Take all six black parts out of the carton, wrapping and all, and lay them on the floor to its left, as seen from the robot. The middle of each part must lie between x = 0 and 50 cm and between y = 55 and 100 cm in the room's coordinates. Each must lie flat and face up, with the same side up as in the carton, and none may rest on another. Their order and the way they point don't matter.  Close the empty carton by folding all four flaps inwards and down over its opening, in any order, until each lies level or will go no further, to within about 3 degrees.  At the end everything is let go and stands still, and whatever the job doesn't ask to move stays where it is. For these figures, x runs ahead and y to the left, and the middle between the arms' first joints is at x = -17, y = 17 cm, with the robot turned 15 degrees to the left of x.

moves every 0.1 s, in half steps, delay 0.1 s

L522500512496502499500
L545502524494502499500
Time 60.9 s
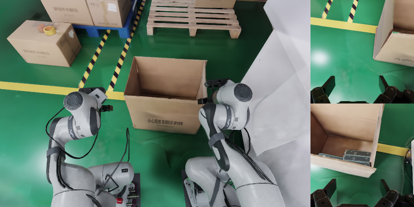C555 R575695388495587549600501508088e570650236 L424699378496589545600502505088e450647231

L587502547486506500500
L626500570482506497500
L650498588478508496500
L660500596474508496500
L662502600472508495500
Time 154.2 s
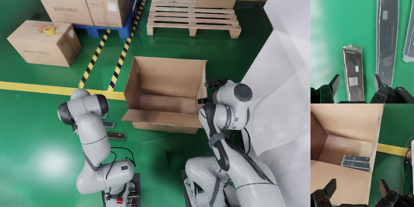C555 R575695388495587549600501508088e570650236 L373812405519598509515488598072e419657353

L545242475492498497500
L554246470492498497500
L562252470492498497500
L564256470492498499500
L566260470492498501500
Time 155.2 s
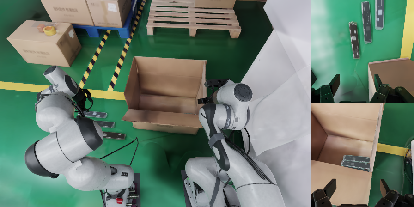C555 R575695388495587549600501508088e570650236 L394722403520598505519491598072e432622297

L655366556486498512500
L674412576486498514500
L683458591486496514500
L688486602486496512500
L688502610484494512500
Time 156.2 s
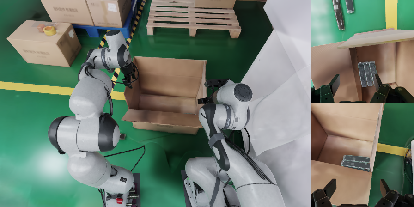C555 R575695388495587549600501508088e570650236 L468699429513599499524498597072e445624310

L686588612487496508500
L674630602488494508500
L639678578489494506500
L613708565493494507500
L587728549495494505500
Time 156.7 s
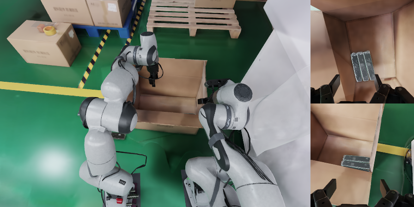C555 R575695388495587549600501508088e570650236 L502717442510599493527504596072e457635333

L571734536497492506500
L564738527497492506500
L562740518497494506500
L555744513497494504500
L547748510499494504500
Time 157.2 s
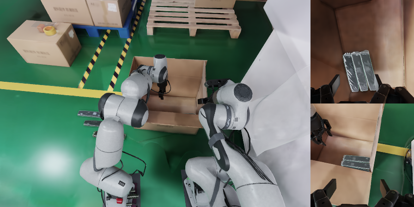C555 R575695388495587549600501508088e570650236 L515759445508599490527507596072e467649347

L531730509499494504500
L519710507502494502500
L510670512502492502500
L506640513502494502500
L505604517502494502500
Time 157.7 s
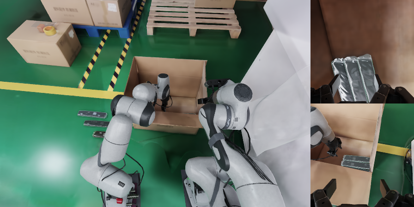C555 R575695388495587549600501508088e570650236 L520797442507599489527508596072e473666356

L505580517
L507560517
L507548517
L506536515
L506530515
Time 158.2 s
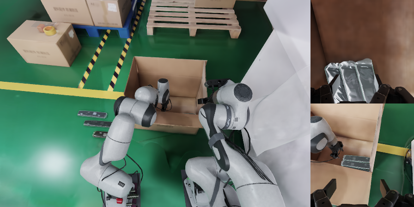C555 R575695388495587549600501508088e570650236 L520807442507599490526508596072e475672359

L504526513
L504526513
L504526513
L504526513
L502524511
L500520510
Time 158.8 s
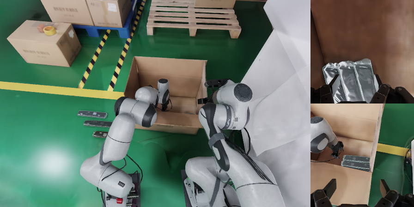C555 R575695388495587549600501508088e570650236 L520809443508599490526508596072e475674359

L499510508
L499502506
L498496502
L498494500
L496496497
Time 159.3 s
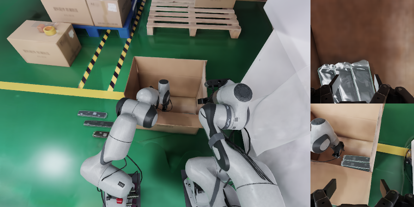C555 R575695388495587549600501508088e570650236 L521811444507599491524507597072e476677360

L497496495
L497496493
L499496494
L499496494
L499496494
L499496494
L499496494
L497496493
L497496493
L497496493
L499496496
L499496496
hold
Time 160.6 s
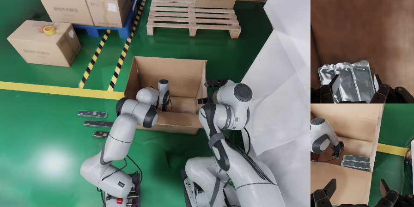C555 R575695388495587549600501508088e570650236 L520811444507599491524507597072e476676360

hold
hold
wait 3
L502538500
L502574498
L506606501
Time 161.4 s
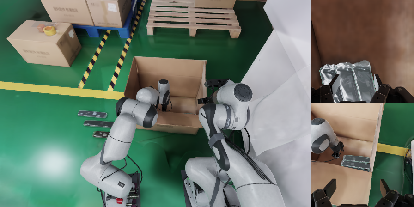C555 R575695388495587549600501508088e570650236 L520811443506599490524508597072e476677360

L511630508
L519618519
L524602526507502497500
L536568530507502495500
L543542532507502495500
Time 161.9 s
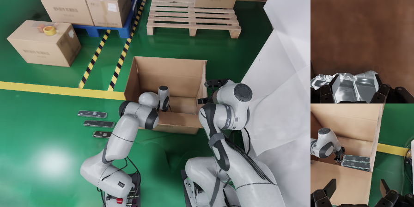C555 R575695388495587549600501508088e570650236 L519828439505599487524511596072e478687362

L547526532507500495500
L546518530507500497500
L537518536
L525520545
L521518546503496496500
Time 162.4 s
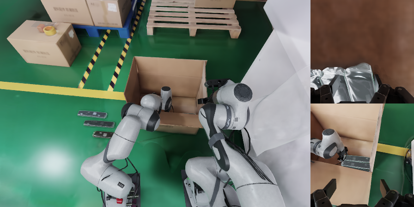C555 R575695388495587549600501508088e570650236 L526829442507599489525509596072e480692362

L521518544503494494500
L543518534502492490500
L566518527502488486500
L582518520503488484500
L587520514503488484500
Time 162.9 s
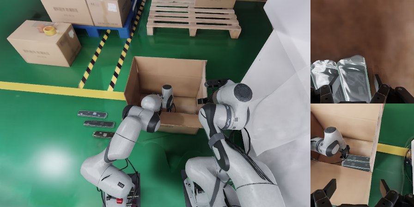C555 R575695388495587549600501508088e570650236 L532828446512599491522507597072e480697363

L569520513502490488500
L550522514503492492500
L528522517503494494500
L515520519503494496500
L507518517
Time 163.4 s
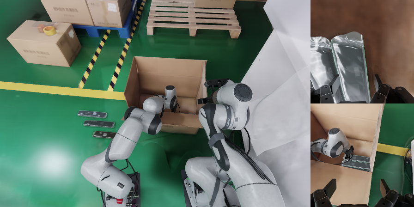C555 R575695388495587549600501508088e570650236 L543829446517598491519506598072e482701362

L505518517
L504518515
L504518515
L504516515
L504510513
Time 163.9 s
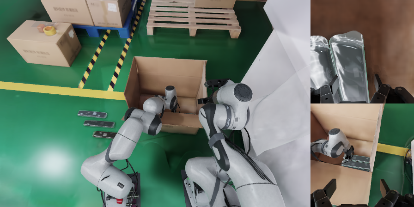C555 R575695388495587549600501508088e570650236 L543830446518598491517505598072e482703362

L502502512
L501496508
L499494504
L500496500
hold
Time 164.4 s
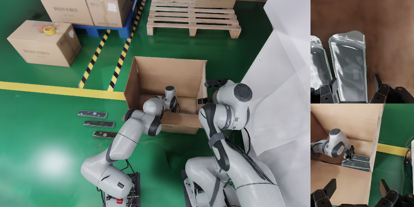C555 R575695388495587549600501508088e570650236 L543831448519598493516504599072e482706362

L499498496
L499498496
L499498496
L499498496
L497498495
L496498497
L496498497
L496498497
L496498497
L497498495
L499498496
L498498498
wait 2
L498496500500502502460
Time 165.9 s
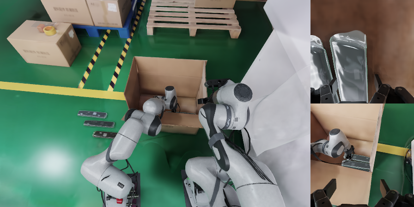C555 R575695388495587549600501508088e570650236 L544831448519598493516504599072e482706362

L498496498500502502460
L498498500500502502460
L498498500502502500460
L498500502502502500460
L498498502502502500460
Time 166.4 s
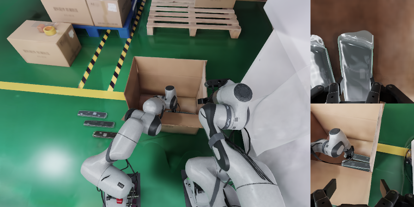C555 R575695388495587549600501508088e570650236 L543831448519598492517505598051e482705362

L497484506502502500460
L497472508
L492440513
L485412516
L469382513500500500490
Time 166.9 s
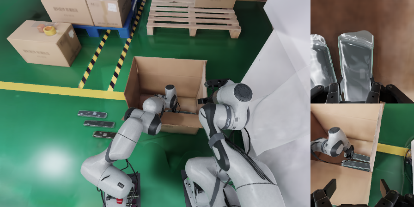C555 R575695388495587549600501508088e570650236 L544827449519598492517504598051e481701362

L452362506500498502490
L440350498
L433346491498498502490
L432348485498496502490
L432350483498494502490
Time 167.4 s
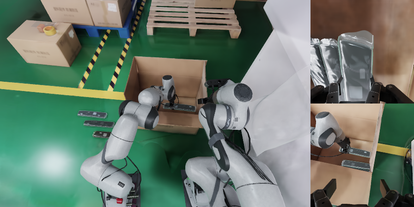C555 R575695388495587549600501508088e570650236 L537802452519598494516503599050e477681361

L434352481498492500490
L436354481498490500490
L440364484498488500490
L446372485498486498490
L460398487498486498490
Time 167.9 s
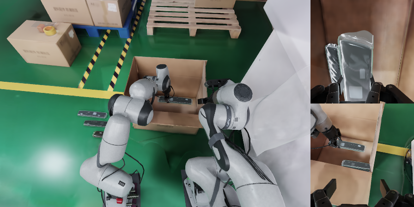C555 R575695388495587549600501508088e570650236 L524776451518598494512504599050e471661354

L471420489498486498490
L485446493499488496490
L494464497499488496490
L502480500499490496490
L506488503499492496490
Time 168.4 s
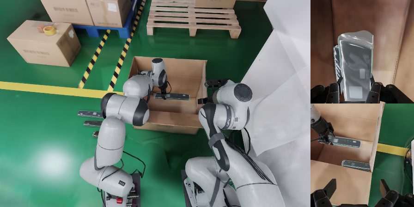C555 R575695388495587549600501508088e570650236 L518763449517598495508504600050e467651349

L507492505499494496490
L509492508499494496490
L509492510501494496490
L511490510501494496490
L511490510501494496490
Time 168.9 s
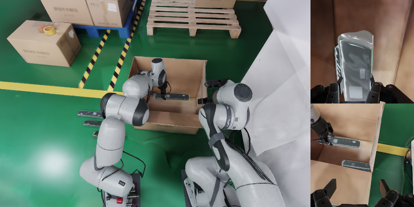C555 R575695388495587549600501508088e570650236 L518763449517598494507505600050e467651349

L509492510
L507496509
L507500507
L505502505
L506504503
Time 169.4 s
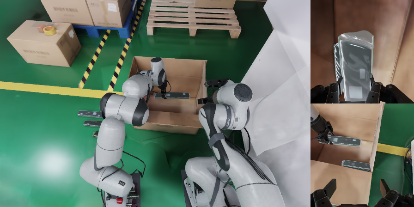C555 R575695388495587549600501508088e570650236 L518761450519598495504504600050e466650348

L504504503
L502506502
L499506504
L499506504
L499504504
L502504502
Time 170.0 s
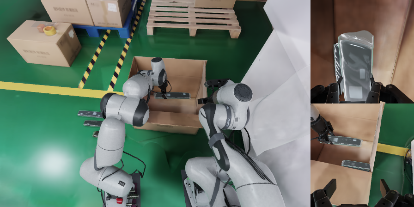C555 R575695388495587549600501508088e570650236 L519761450519598495504504600050e467651348

hold
hold
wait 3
L488472498500496500490
L476444498500492500490
L452394494500484500490
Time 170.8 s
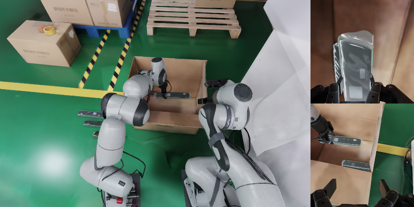C555 R575695388495587549600501508088e570650236 L519761451519598495504504600050e466650348

L433350489498478500490
L418320480498474500490
L411308475498472498490
L410312471498472498490
L408322468498470500490
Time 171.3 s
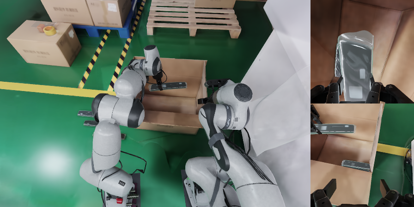C555 R575695388495587549600501508088e570650236 L508735452520598499490503599050e461642341

L400336469498466500490
L392344476498462502490
L368368486498454502490
L349386495497446504490
L325422503497438504490
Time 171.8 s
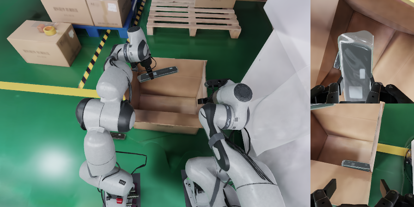C555 R575695388495587549600501508088e570650236 L490704451521598503467504594050e453632331

L314450510497432506490
L307478513497430506490
L307494513497428506490
L307502513497428506490
L309504515499426506490
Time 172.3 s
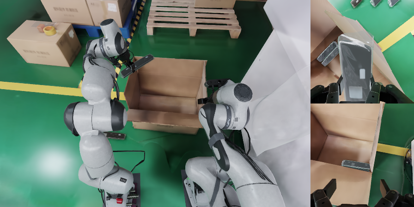C555 R575695388495587549600501508088e570650236 L456695455519598510430506571050e446630328

L310518519501428506490
L311530525501428506490
L327568528501434508490
L341600528501440506490
L378640526501456506490
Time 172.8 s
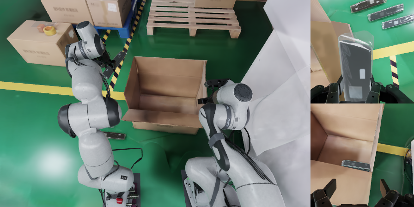C555 R575695388495587549600501508088e570650236 L421699458512598516406506534050e441631330

L410668519501468504490
L445686513502482502490
L464692508504490501490
L475692504504496501490
L477690502
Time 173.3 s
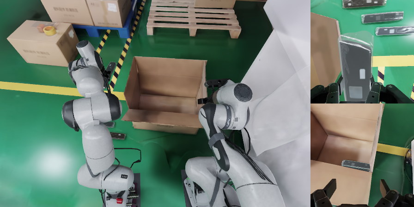C555 R575695388495587549600501508088e570650236 L407730461507598516401504516050e439637339

L478688500
L478686500
L478686500
L479688503
L481688503
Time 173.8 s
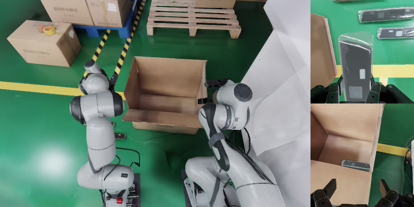C555 R575695388495587549600501508088e570650236 L404765461507598516401505516050e439648351

L485688504
L487688506
L488688510
L490680512
L491672515506502501490
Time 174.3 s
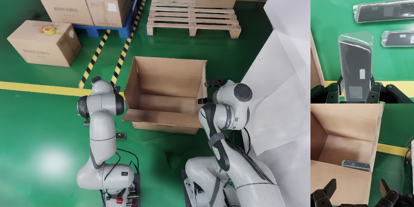C555 R575695388495587549600501508088e570650236 L404801459507599515401505516050e436665362

L493650515506502501490
L493632517506502501490
L493606517508502501490
L491586519508502499490
L491562517508502499490
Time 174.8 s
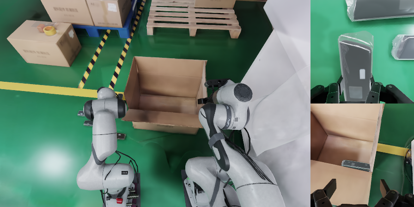C555 R575695388495587549600501508088e570650236 L405827459506599515401504516050e434684369

L489546514506502499490
L490530512506502499490
L492522511506502499490
L492514509506502499490
L493510505
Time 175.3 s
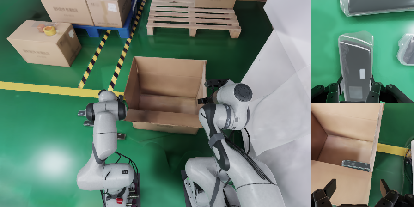C555 R575695388495587549600501508088e570650236 L404835460507599515401504516050e433691371

L493508503
L494506501
L494506501
L494506499
L494504499
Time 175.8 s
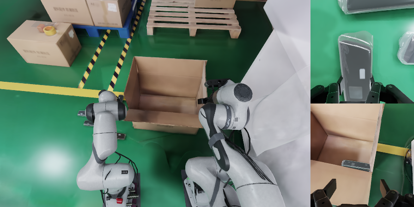C555 R575695388495587549600501508088e570650236 L404835461507598516401504516050e432692371

L496502499
hold
hold
L502498498
L502498498
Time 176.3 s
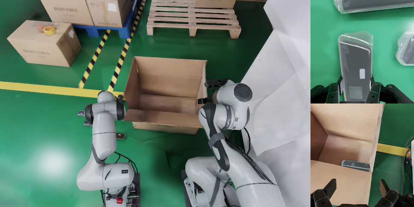C555 R575695388495587549600501508088e570650236 L403836461507598518402504517050e431693371

L501498496
L501498496
L501498496
L501498496
L501498496
L500496498
L500496498
L500496498
L500496498
L500496498
L500496498
L500496498
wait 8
L500500500500500500526
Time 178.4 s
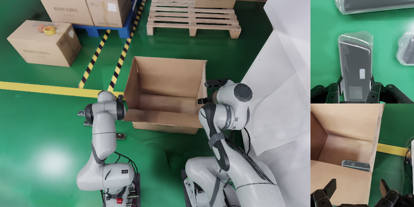C555 R575695388495587549600501508088e570650236 L403835461507598518402504517050e431692371

L500498500500500500526
L500484500500500500526
L500470500500500500519
L500434498500500500511
L503402496
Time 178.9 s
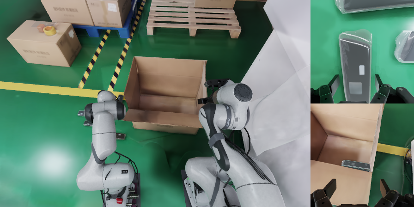C555 R575695388495587549600501508088e570650236 L403833462507598519402503517075e432689370

L505344493
L508298487496502497500
L512266476492514497500
L516252466490524496500
L516252452490544498500
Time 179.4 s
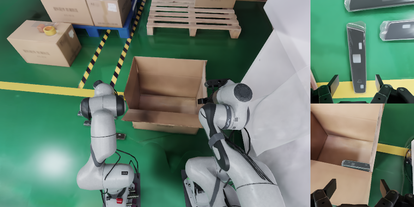C555 R575695388495587549600501508088e570650236 L402802466506598521402502520076e435670364

L515258446490562500500
L514264439489582504500
L512268439491596507500
L510270441493606507500
L503270446495612507500
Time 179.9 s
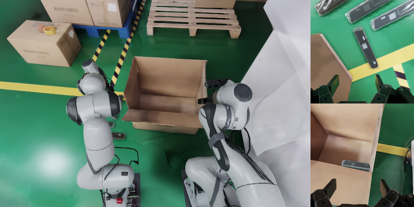C555 R575695388495587549600501508088e570650236 L407756460514598514420503560076e436645347

L508278453497616508500
L512286462496620510500
L536318467498622510500
L555346475498622510500
L581386479498622510500
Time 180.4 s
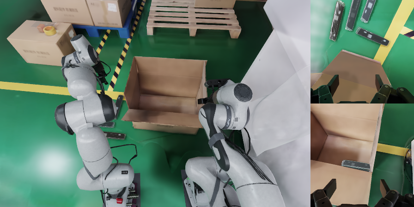C555 R575695388495587549600501508088e570650236 L415714452519598503484500599076e435634334

L598416482499622508500
L620448484499622508500
L636468486499620508500
L648484486499620508500
L656492487499620508500
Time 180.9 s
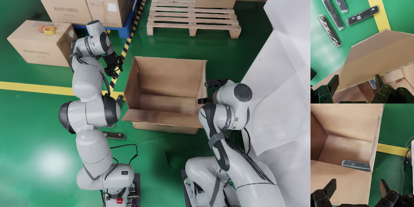C555 R575695388495587549600501508088e570650236 L442700447518598491559497581076e440633333

L656500489497620508500
L653506495497620508500
L648526500497620508500
L645546508495620505500
L634588510493618507500
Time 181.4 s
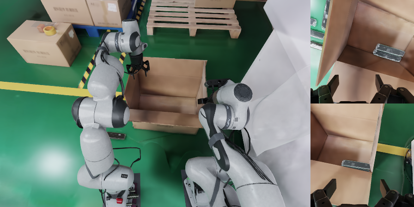C555 R575695388495587549600501508088e570650236 L479700440507598482599496514076e449636336

L623624514489616506500
L596670518486606510500
L575702527486594510500
L553724535490582511500
L541734535490576511500
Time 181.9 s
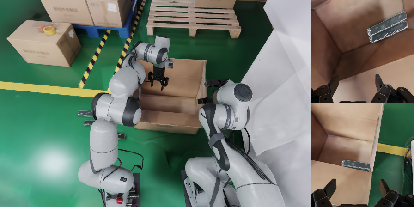C555 R575695388495587549600501508088e570650236 L505726435489596475584496446076e461646345

L531736532492572511500
L532734528492568513500
L524734514496558512500
L517734505498548510500
L503710494501532508500
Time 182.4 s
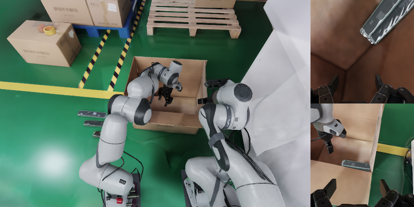C555 R575695388495587549600501508088e570650236 L514770433473593476553494416076e470662356

L490688488503518507500
L481648493505508505500
L476618498506504503500
L477584504508502503500
L480562509507500505500
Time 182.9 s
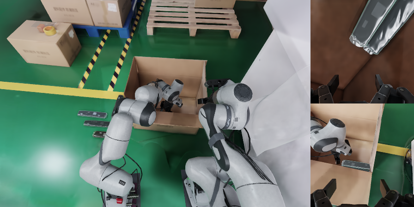C555 R575695388495587549600501508088e570650236 L515802426469592477543492410076e475674360

L486542514507498505500
L487532518509498506500
L488522522509498506500
L488518524509498506500
L488514524507498505500
